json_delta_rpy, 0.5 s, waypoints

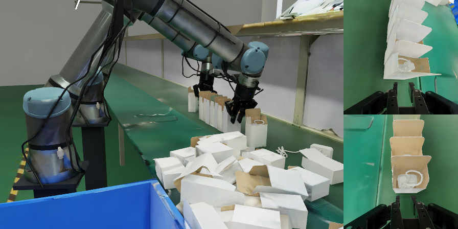R 621 56 60, -10 37 -92, 97 26 0, 26. L 541 382 60, -20 -46 -86, -91 -24 34, 26. Camera 274 -1121 364, 7 97 -23, 100 -7 0

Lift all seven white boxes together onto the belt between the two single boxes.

{"right": {"position": {"x": -58.5, "y": -22.9, "z": 101.2}, "rotation": {"roll": -0.1, "pitch": -0.3, "yaw": 0.0}, "grip": 0.99}, "left": {"position": {"x": -62.9, "y": -8.3, "z": 99.6}, "rotation": {"roll": 0.0, "pitch": 0.3, "yaw": 0.0}, "grip": 0.99}}
